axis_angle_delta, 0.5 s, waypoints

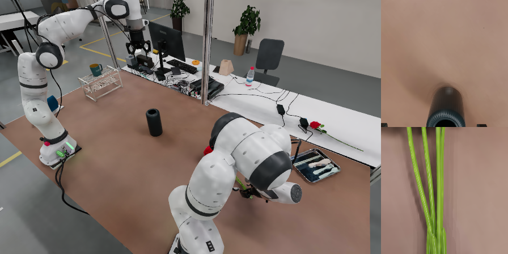R 403 -615 27, 25 52 -82, 90 -44 0, 74. L 565 242 508, 0 0 -100, 79 -61 0, 68. Camera -192 -650 1000, 59 41 -69, 56 -83 -1

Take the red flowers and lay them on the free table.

right position: -1.1 -2.2 12.3; rotation: -0.90 0.44 0.04 5.7; gripper: 8.8
left rotation: 0.67 -0.33 0.66 0.6; gripper: 6.8
